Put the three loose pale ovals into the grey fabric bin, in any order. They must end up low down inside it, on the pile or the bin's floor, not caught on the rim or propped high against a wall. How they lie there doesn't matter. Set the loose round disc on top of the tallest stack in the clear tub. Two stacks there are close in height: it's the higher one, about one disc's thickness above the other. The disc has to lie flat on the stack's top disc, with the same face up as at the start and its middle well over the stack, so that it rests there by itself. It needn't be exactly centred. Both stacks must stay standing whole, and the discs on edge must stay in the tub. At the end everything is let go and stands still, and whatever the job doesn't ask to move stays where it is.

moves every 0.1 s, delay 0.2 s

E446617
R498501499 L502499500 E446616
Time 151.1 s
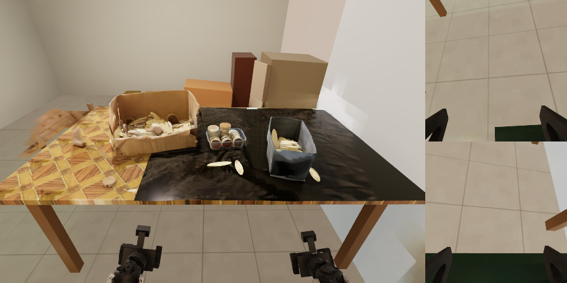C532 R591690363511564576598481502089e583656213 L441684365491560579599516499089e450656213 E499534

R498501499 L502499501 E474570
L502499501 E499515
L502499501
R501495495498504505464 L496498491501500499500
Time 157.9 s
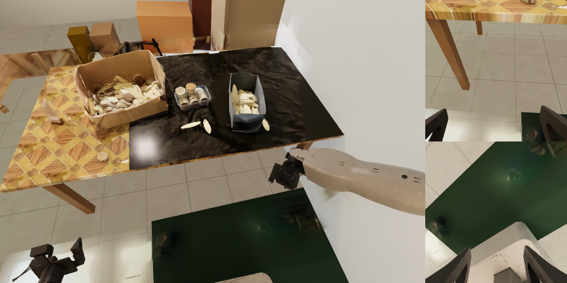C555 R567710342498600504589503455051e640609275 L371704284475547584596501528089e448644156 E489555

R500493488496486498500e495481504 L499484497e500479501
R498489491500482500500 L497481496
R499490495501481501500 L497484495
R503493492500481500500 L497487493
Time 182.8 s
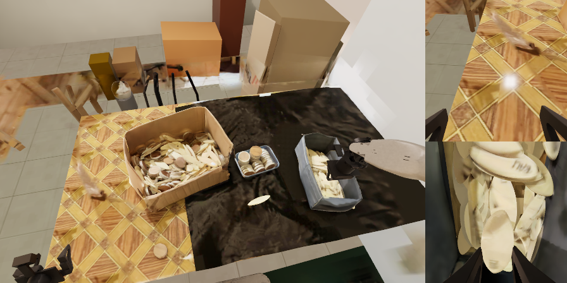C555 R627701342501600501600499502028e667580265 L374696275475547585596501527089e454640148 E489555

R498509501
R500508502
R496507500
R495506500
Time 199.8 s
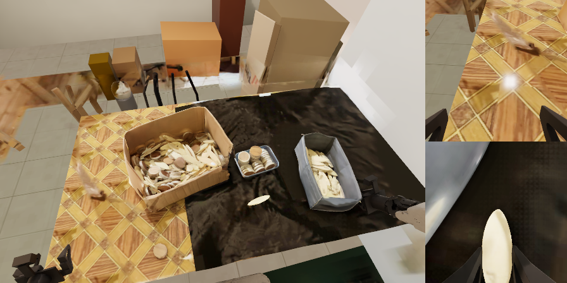C555 R659722333478579557593499538028e672583248 L374696275475547585596501527089e454640148 E489555

hold
R500486501499501500500
R501472503497502500500
R500461507496503500500
R506455515497506499500
R504453520498507499500
R499455516497506500500
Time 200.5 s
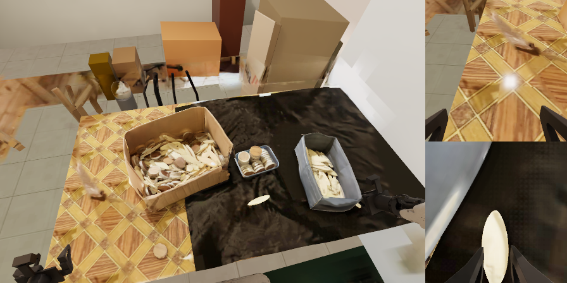C555 R659715330481584551594501534026e675576246 L374696275475547585596501527089e454640148 E489555

R498458512497506500500
R500500500500500500500
R500500500500500500500
R497502496
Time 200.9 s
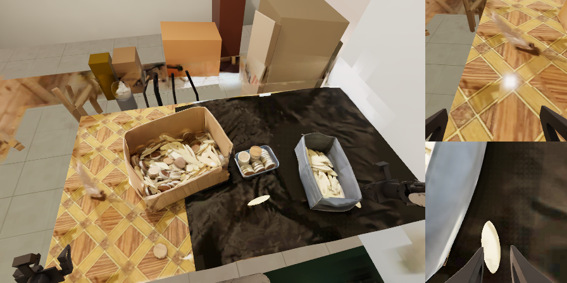C555 R660701334486587548597501526025e678567244 L374696275475547585596501527089e454640148 E489555

R489493501
R499492508
R501492508
R500493508
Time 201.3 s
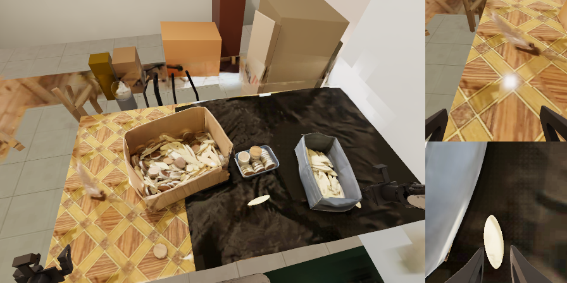C555 R659704331486588545597502525025e678567244 L374696275475547585596501527089e454640148 E489555

R499494508
R499495506
R499496503
R500498501
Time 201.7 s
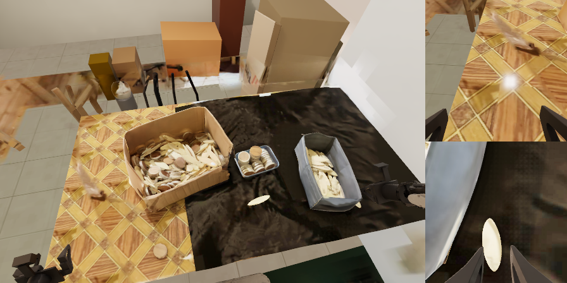C555 R659703332486588546597502525025e678567244 L374696275475547585596501527089e454640148 E489555

R500498501
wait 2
R502508498495499499535
R505518495490498497535
R505513498493498498522
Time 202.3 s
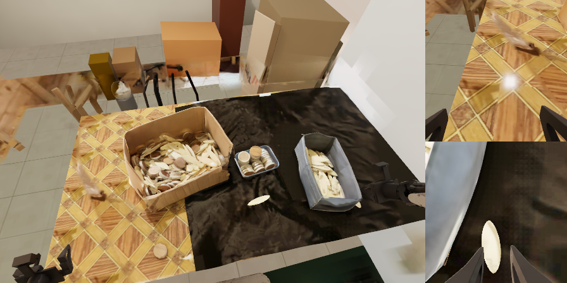C555 R660703332487588546597502525032e677567244 L374696275475547585596501527089e454640148 E489555

R496513499494498500505
R497515498493498499500
R500515498493498497500
R497509499496498499500
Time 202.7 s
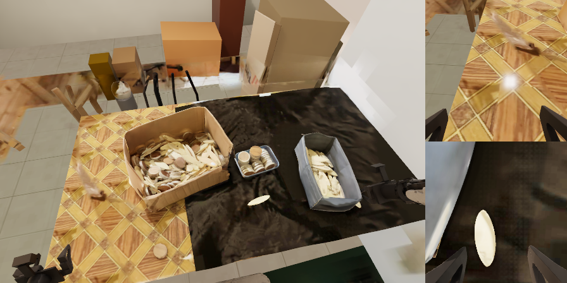C555 R663708331488593536596502527059e676571246 L374696275475547585596501527089e454640148 E489555

R496507499497498500500
R499508499497498499500
R499508499496499499500
R496508499496499499500
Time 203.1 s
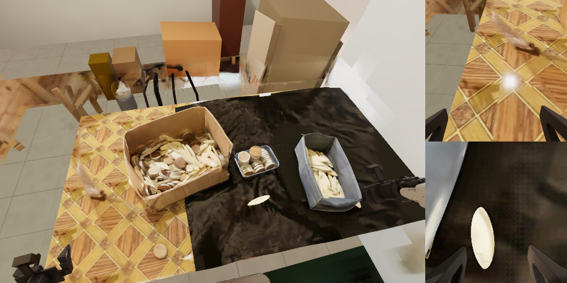C555 R663712331490595530596501529059e675574248 L374696275475547585596501527089e454640148 E489555

R495508498497498499500
R496508498497498499500
R497506498
R498503498
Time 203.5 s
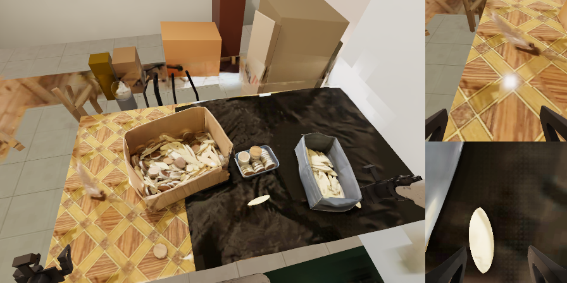C555 R662715331491596526595501531059e674577250 L374696275475547585596501527089e454640148 E489555

R499501498
R500501498
R500501498
R500501498
R499500498
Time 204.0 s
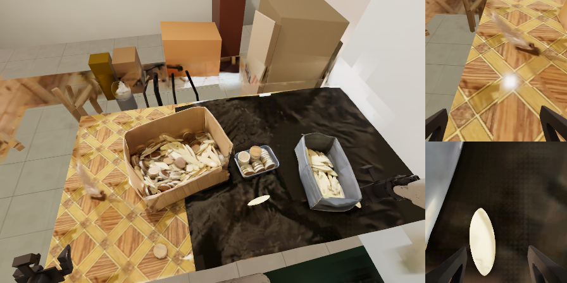C555 R662716331491596525595501531059e673578251 L374696275475547585596501527089e454640148 E489555

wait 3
R498501498
R497503496
R497503496499500500500
R497503496
R497504496499500500500
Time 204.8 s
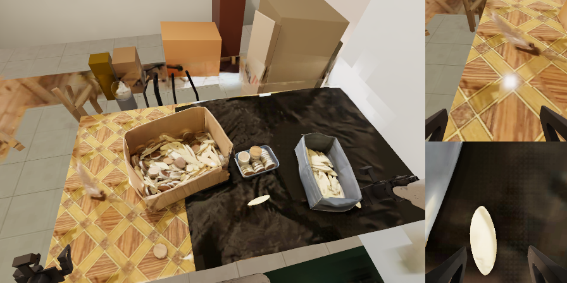C555 R661717330491597524595501531059e673578251 L374696275475547585596501527089e454640148 E489555

R498504496
R497505496
R498506496499500500500
R500505496
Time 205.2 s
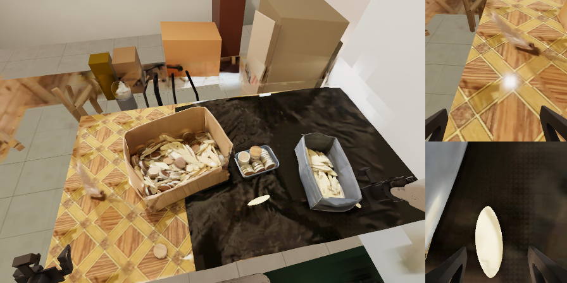C555 R660718330490597523595502532059e673579251 L374696275475547585596501527089e454640148 E489555

R500506497
R500506498
R500506498
R500505498
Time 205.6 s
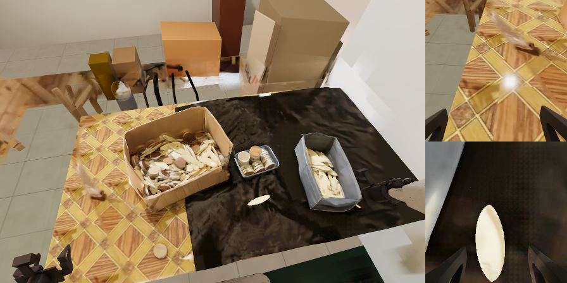C555 R659720329491597523595502532059e672581251 L374696275475547585596501527089e454640148 E489555

R501505499
R501505498
R500506498
R500506498
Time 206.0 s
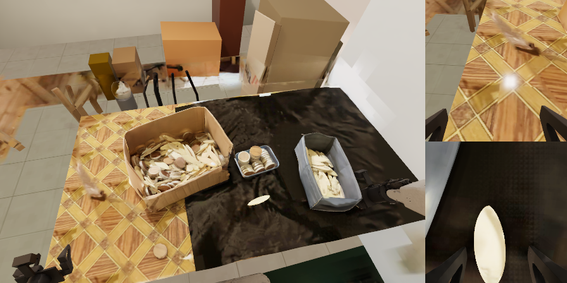C555 R660722329491597523595502531059e671582252 L374696275475547585596501527089e454640148 E489555

R500500500
hold
hold
R500499499
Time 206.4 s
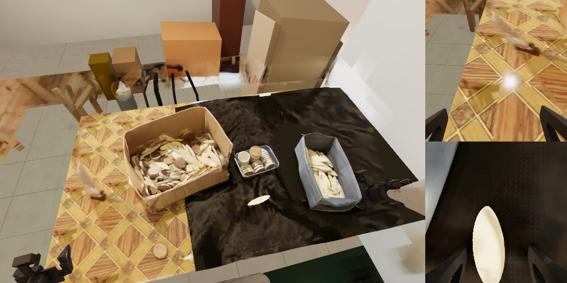C555 R660723329490597522595503531060e671582252 L374696275475547585596501527089e454640148 E489555

R500498499
R501498499
hold
hold
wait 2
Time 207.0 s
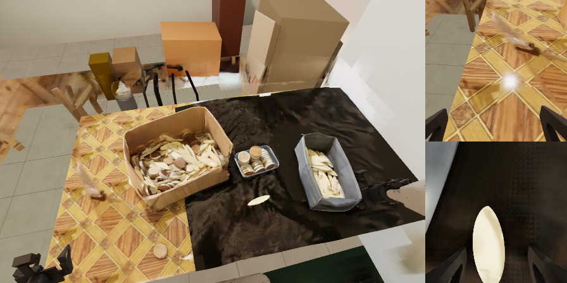C555 R660722329490597523595502531060e671582252 L374696275475547585596501527089e454640148 E489555

hold
hold
R500499500500500501460
R500499500500500501460
R501499500500500500460
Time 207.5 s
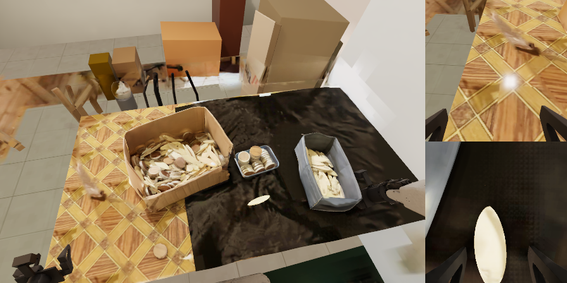C555 R659722329490597522595503532053e671582252 L374696275475547585596501527089e454640148 E489555

R502499500500500499472
R502499500500500499472
R502499500500500500472
R502499501
